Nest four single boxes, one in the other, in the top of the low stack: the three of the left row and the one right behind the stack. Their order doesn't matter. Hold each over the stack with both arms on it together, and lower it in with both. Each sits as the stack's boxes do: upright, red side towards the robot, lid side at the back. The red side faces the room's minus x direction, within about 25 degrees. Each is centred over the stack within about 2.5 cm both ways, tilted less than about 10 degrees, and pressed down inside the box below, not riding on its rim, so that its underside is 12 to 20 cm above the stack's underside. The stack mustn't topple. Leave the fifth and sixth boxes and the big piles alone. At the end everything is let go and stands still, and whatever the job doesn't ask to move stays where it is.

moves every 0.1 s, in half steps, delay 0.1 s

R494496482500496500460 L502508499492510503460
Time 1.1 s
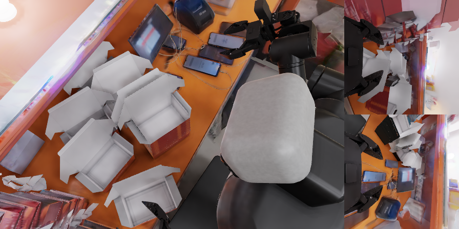C567 R542705410422559520524499597093e603697321 L464704262432526569571498570093e568650168

R487492465502490499460 L505514496485520506460
R477486438502482496460e547490486 L504522492474532509460e419480426
R471482420504476495467e562486487 L506526491468540511466e399472416
R472484411505468494481 L508522494467546512481
R471484410505464494490 L507518492467544512490
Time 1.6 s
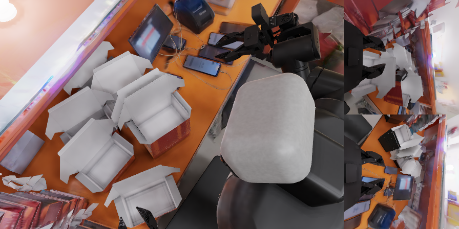C567 R537701397421561510510496599043e610695319 L465709261449537578586514549043e555647157

R471480410505462494500e554478513 L504516492468544514500
R468480409505462494500e562472524 L504516495468544514500
R473484408506462491500 L502516493468544514500
R470482408506460491500 L504514495469544512500
R468480409505462494500 L502514496468542514500
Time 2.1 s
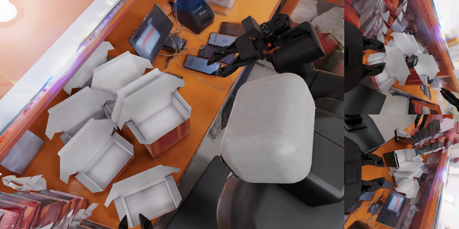C567 R530697376424565490480492598037e621691322 L467714260474555580595531510037e537643148

R468480409505462494500e536466556 L502514496468542514500
R468478409504464495500e535460568 L505512496469544512500
R474482410505468494500 L504514495468544511500
R474484420504476495500 L505516496468544511500
R475482432503482498500 L503514498469544512500
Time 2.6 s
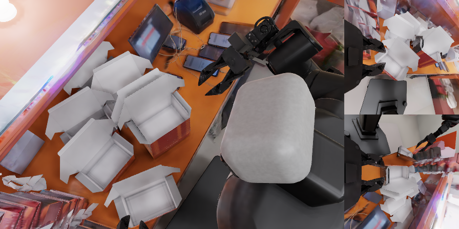C567 R522691351436570468448491585037e626684336 L469720257498577564584535459037e511638146

R481486450503490500500e501478542 L503514498469544512500
R486490463e505480534 L503516498469544512500
R499496481 L505518496469544512500
R499498491 L502520493469544512500
L504520495473538510500
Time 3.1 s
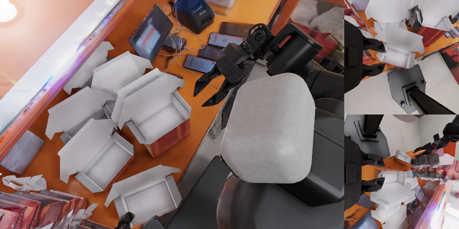C567 R518689342438570466443490582037e626680343 L470724255510592537557526422037e486634152

L504520495476532508500
L505520494484522505500
Re505490511 L504520492492512503500
Re505490511 L504514492496504501500
L505506496
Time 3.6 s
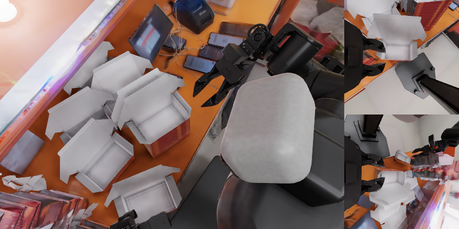C567 R518689341438570465443490582037e626680344 L471729254510597521538516409037e472632161

hold
hold
hold
L507526502499502498491
L511548505499502498491
L510570500499502498493
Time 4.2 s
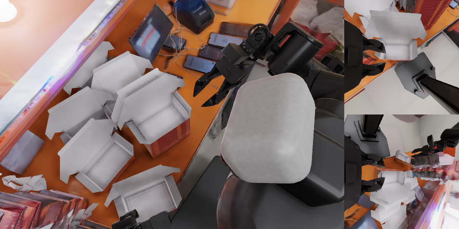C567 R518689342438570465443490582037e626679345 L472732255510597521537516409033e469632163

L509580499
L505566494
L505546494
L502522496497500500472
L499508496497500500472
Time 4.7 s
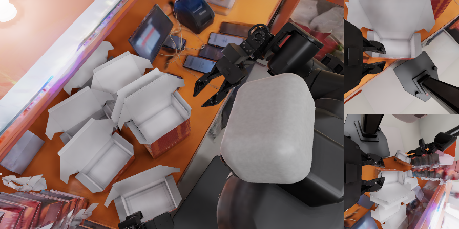C567 R518689342438570465443490582037e626679345 L473747255511597520537515408024e461632172

L497502500500500500481
hold
hold
hold
L500480503
L500460507
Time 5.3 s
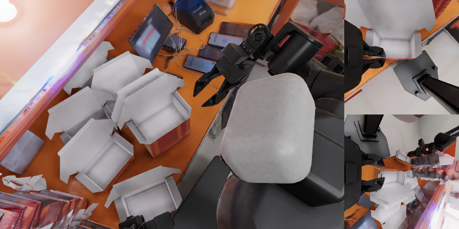C567 R518689342438570465443490582037e626679345 L473747255511597520537515408002e460632173

L499450518
L497452522
L497470517
L497488510
hold
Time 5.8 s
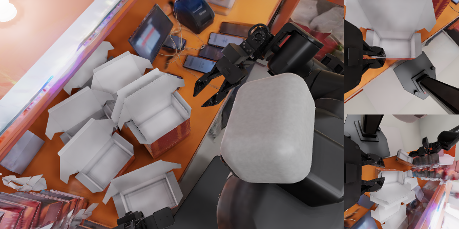C567 R518689342438570465443490582037e626679345 L473738257511597520537514408002e462631171

hold
L506470518
L512442533500496500498
L520412557501494502498
L525396568501492502498
L526388580502494503498
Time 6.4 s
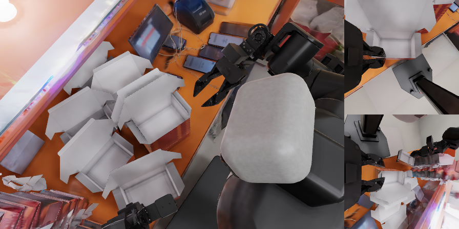C567 R518689342438570465443490582037e626679345 L477726264512598518543512410002e458628177

L524388584502492503498
L522392595502492503498
L519396605504492505498
L517418614505492504498
L518438620506494501498
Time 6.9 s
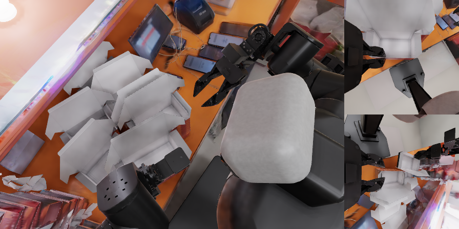C567 R518689342438570465443490582037e626679345 L484701283510598517552509415002e446618206

Re503492508 L518474623502492499498e499484642
Re503492508 L517500629502492499498e511484638
R484510492 L508516616
R463520480 L506524602500498500498
R452536471500496500500 L502524578
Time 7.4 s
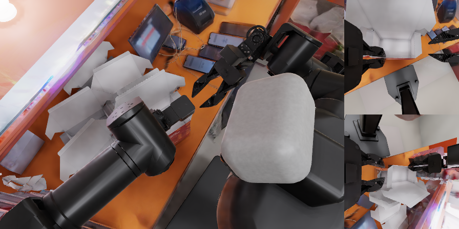C567 R516690341438570466444490582037e626678346 L487697313509598519557511418002e446616237

R448548469 L501518559e521480552
R461544474 L500510530e513474528
R472534478 L491502511
R483518490 L496500501
R494504495
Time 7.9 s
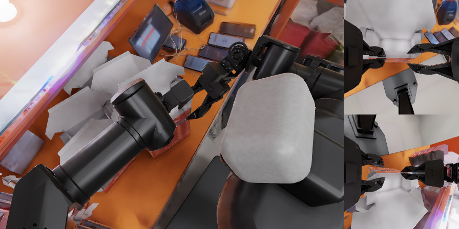C567 R506699335438571465442490581037e620680349 L487700323509598519557510418002e449614246

hold
hold
hold
R497498502500502500477 L504500502
R497496502500502500477 L506500501500498500498
R496496501500500500469 L504500502
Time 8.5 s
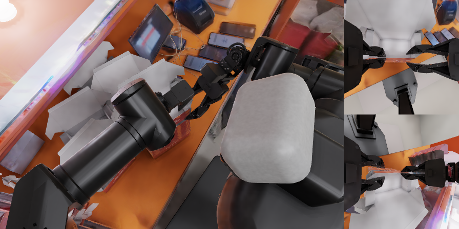C567 R506700335438571465443490581031e619681349 L487700323509598519557510418002e449614246

R497496500500500500481
R499500498500500500491
hold
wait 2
R502508499 L501508502
R502516499 L501516502
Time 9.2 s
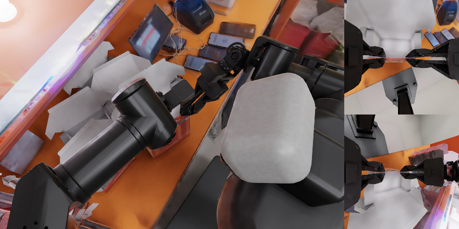C567 R505699335438571466443490582002e619681349 L488700323509598519558510419002e449614247

R502526499 L502526499e504496505
R500530497 L502532499e502496506
R502532496 L500532497
R502534496 L502534496
R502532496 L503532498
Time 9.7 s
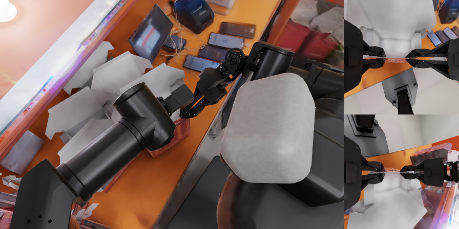C567 R505705335438571466443489582002e622681346 L488706323508598519558511419002e450615247

R502530496 L503530498
R502524496 L503524498
R502520496 L503520498
R502514499 L502514499
R502510499 L503512500
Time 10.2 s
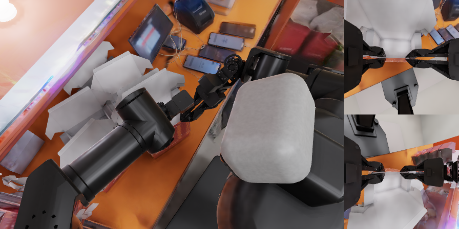C567 R506712335438571466443490582002e625681343 L488713323508598519558511419002e450619248

R500506500 L501506502e504494505
Le502490503
hold
hold
hold
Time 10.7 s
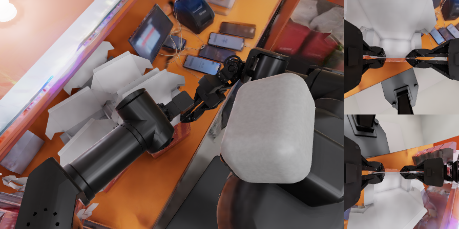C567 R506713335438571466443490582002e625681342 L488714323509598519558510419002e450618248

hold
R499498498500500500534 L500498500500500500534
R500496500500500500534 L500496500500500500534
R507484502500500500527 L493476490500500500528
R513474508500500500510 L485456483500500500511
R522458513 L459456468501496502500
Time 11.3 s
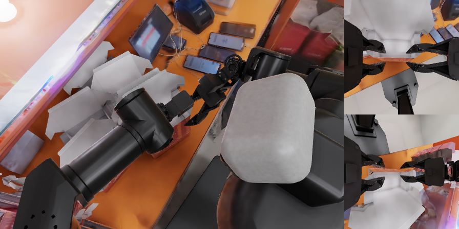C567 R506711335438570465443490582034e625681343 L488711322509598519558510419034e449617246

R527448517 L439468453501494502500
R528436522 L416490435503488500500
R530432525 L403508425504484499500
R529432526 L398532418503480498500
R528436524 L401544422505478496500
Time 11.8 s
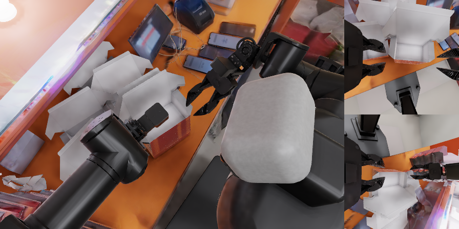C567 R513698338439571465443491581035e626679345 L472706311507597523563513423035e445612227

R523446521 L407560424503478498500
R519452519 L414572427502480496500
R513464515 L423576432502482496500
R508472511 L426574433500484497500
R506486505 L448558449500490497500
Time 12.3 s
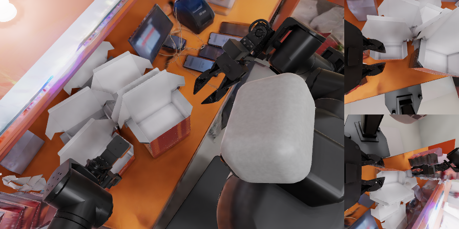C567 R518685343438570465443490582035e625677349 L446722293504596529575516436035e446620202

R504494502 L461544459499494498500
L482522479
L495510486
L501502494
L502502496
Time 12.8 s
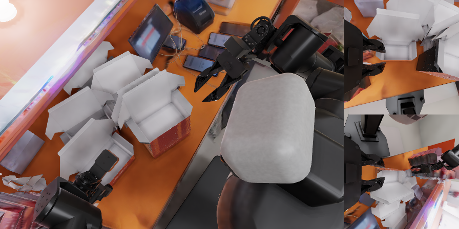C567 R519684343438570466443490582035e625677350 L439729287504595530578516439035e447623197

L500502497
L500502497
L502502496
L502502496
L500502497
L500502497
L502502496
L502502496
L500502497
L500502497
L502502496
L502502496
L500502497
L502502496
L502502496
L502502496
L502502496
L502502496
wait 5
L502524499499500498492
L503548498499500498492
L503570498499500498494
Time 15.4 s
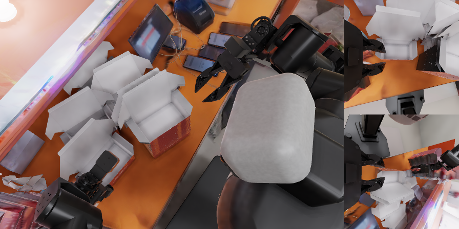C567 R519684343438571466443490582035e625677350 L440732287504596529578515439032e447625198

L502578499
L500564497
L500546497
L498522501500500500472
L498508501500500500472
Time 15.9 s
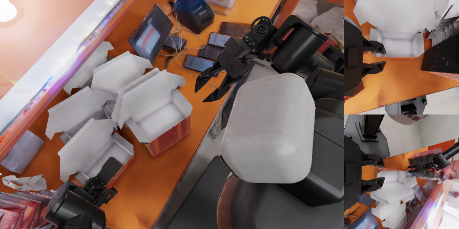C567 R519684343438571466443490582035e625677350 L441747286505596529578514439024e446631202

L496500505501500502481
L498500504
hold
hold
L504478499
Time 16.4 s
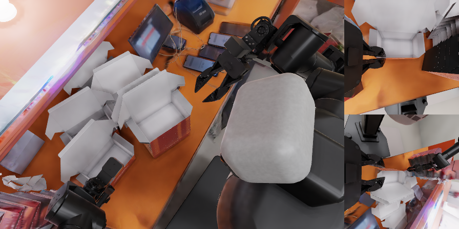C567 R519684343438571466443490582035e625677350 L440747286505596529578514439002e446631202

L512456496
L518448497
L520452497
L513470498
L502486503
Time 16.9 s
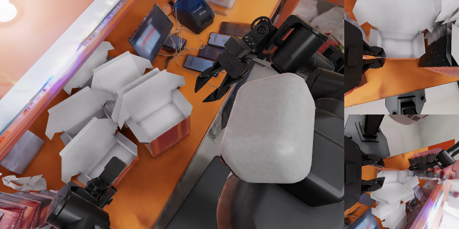C567 R519684343438571466443490582035e625677350 L444739285505596529578514439002e447627198

L497496502
L497498502
L497498502
L497496502
L497496502
L497498502
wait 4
L501464502500502500498
L503430500499506498498
L505390506500510500498
L505370506501512502498
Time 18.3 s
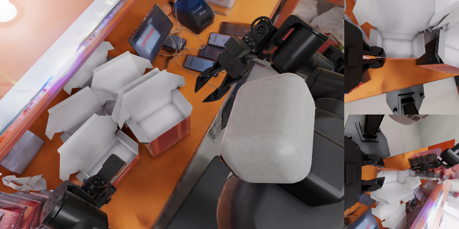C567 R519684343438571466443490582035e625677350 L446729284507596527576512436002e448623195

L512364516503514500498
L519368519501516502498
L535394531501514502498
L547418540501512502498
L573450556500516500498
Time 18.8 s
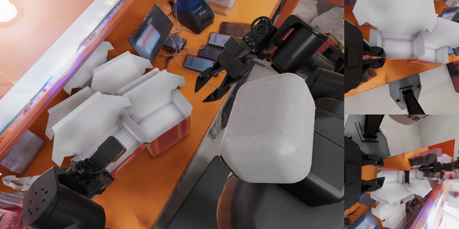C567 R519684343438571466443490582035e625676350 L452699288511596526568511428002e450612194

L589470574500518500498
L602492582497518500498
Re505492506 L603504586497516500498
R479512488e492494516 L594512588500510500498
R460524479500500500500 L583516586500506500498
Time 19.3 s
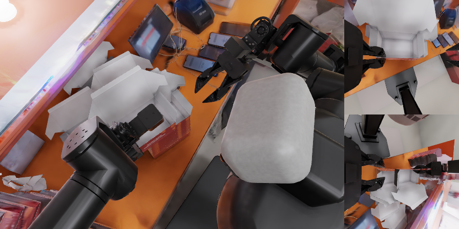C567 R518684343438571466443490582035e625676350 L474695307515596523559510420002e446606218

R449540468 L555514571
R445552469 L528512559
R457548472 L508506531
R468538476 L504502509e505492511
R482518489
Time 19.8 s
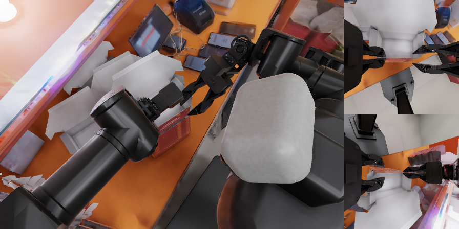C567 R507695336438571465443490582035e619678353 L484697321515596523557510419002e448608237

R494506495
R497500502
R497500502
hold
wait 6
R498500501500498500479 L499500498
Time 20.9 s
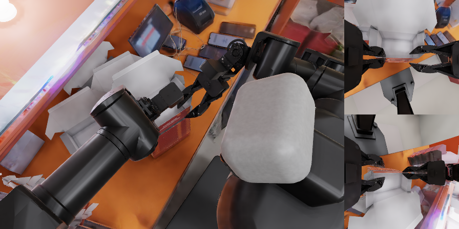C567 R505696335438571465443490581035e618679353 L484697321515596523558510419002e448607237

R500500503500498500479 L500500497
R501502502500500500470
R501500502500500500480
R501500502500500500491
hold
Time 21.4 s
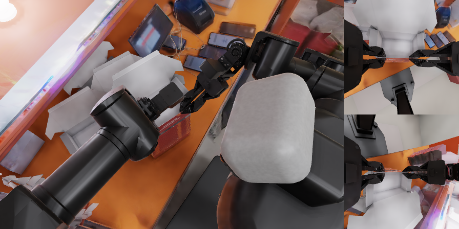C567 R505696336438570465442490581002e618679353 L484697321515596523558510419002e448607237

hold
hold
R502508499 L500508500
R502516499 L499516498
R502526499 L500526497
R503530498 L500532497
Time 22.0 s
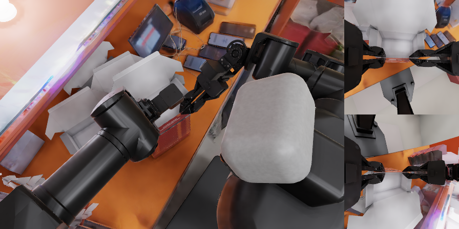C567 R505697336438570465442489581002e619679352 L484698321515596523557510419002e448608237

R503534498 L502534496
R503534498 L502534496
R503532498 L503532498
R504530499 L503530498
R504524499 L502526499
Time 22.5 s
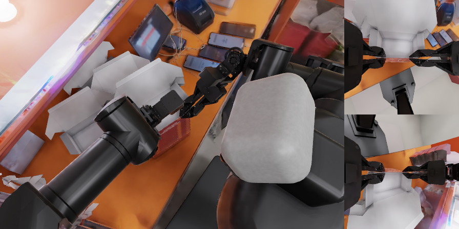C567 R505705335438570465442489581002e623679348 L484706321515596523557511419002e447612238

R502520499 L502520499
R500514500 L499516498
R500512500 L500512500
R501506502 L500508500
L500504500
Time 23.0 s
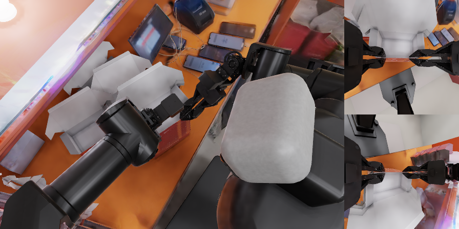C567 R505709335438570465442490581002e625679346 L485710320515596523557510419002e447614238

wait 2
R501500502500500500534 L500502500500500500534
R500498500500500500534 L500500500500500500534
R507486502500500500527 L492480493500500500528
R514474505500500500510 L485460489500500500511
R521456512 L461462491
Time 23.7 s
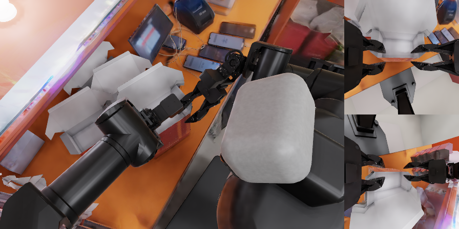C567 R506707336438570465443490581034e625679346 L484708319515596522557510419034e447613237

R528446514498500501500 L445474488
R531438522498500504500 L415502483498498504500
R532434524496500505500 L391522483496496508500
R532436526498500507500 L382538487496496508500
R530438525499500506500 L381544493497496510500
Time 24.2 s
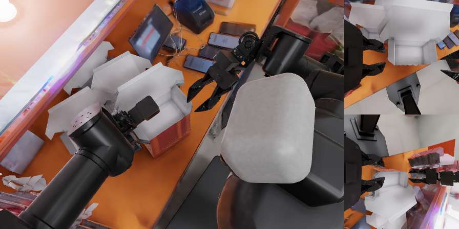C567 R514693340437568463442491581035e628677346 L464707316512597522557511418035e446610229

R527448520499500506500 L384550498495494511500
R522456516 L388554503494494509500
R517468513498500504500 L390556509496496508500
R511474509 L389558507496496508500
R505486504 L398556506496496508500
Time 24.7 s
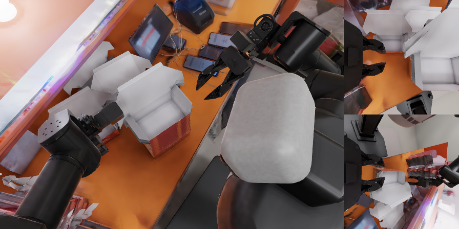C567 R520682345435565462443490581035e629677344 L435719318502598519558514420035e445616231

R501494502 L406552507496496508500
R500498497 L429540508
R499498496 L449530505
R499498496 L474514502
R499498496 L493504500
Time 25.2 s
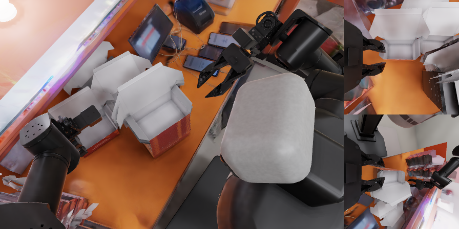C567 R521681346434565462443490582035e629677344 L416729319498598517559515420035e446624237

R499498496
R499498496
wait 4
L501524502502500499493
L504548502500500497493
L506570498499500498494
L504576499
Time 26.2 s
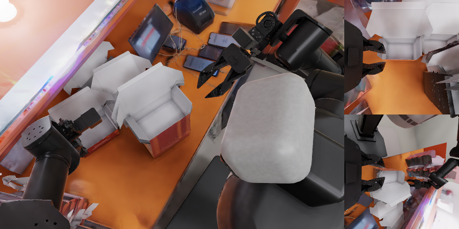C567 R521681345434565461443490581035e629677345 L416735320499598518559515421030e446628239

L505564496
L502546496
L497522500500500500471
L499508498500500500471
L497502500500500500481
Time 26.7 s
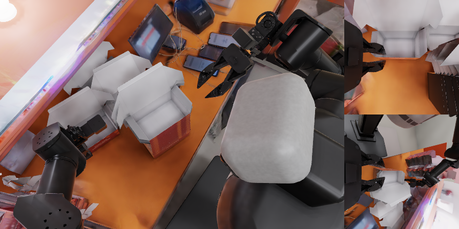C567 R521681345434565461443490581035e629677345 L417747320499598517559515420011e448635243

hold
hold
hold
L505478494
L509458489
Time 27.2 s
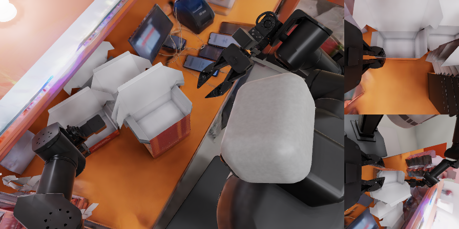C567 R521681345434565461443490581035e629677345 L417746319499598517559515420002e448634242

L511448487
L513452483
L509474489
L502490496
hold
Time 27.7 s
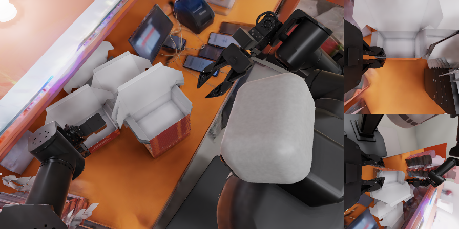C567 R521681345434565461443490581035e629677345 L419738317499598518559515420002e446627236

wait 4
L516482481
L531464460
L546438441
L557424429499502498498
L561414431
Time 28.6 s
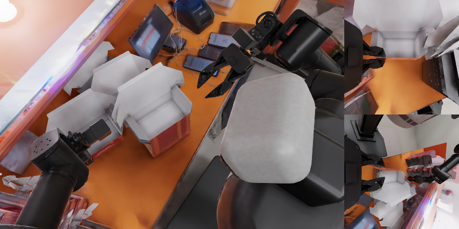C567 R521681345434565461443490581035e629677345 L426729307499599517559514421002e444620225

L559412432
L559406442
L558400450499502498498
Re508490504 L559400472
Re508490504 L558402488
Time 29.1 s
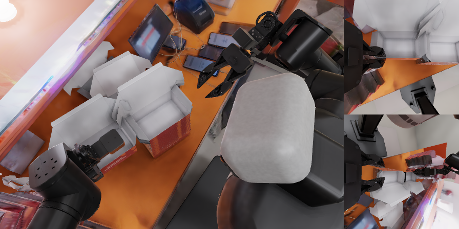C567 R521681345434565461443490581035e629677345 L440708291501599515559511420002e447607206

R501502504 L567420513
R501500504 L571436532501502502498
L588458552
L598472570501504502498
L607492578
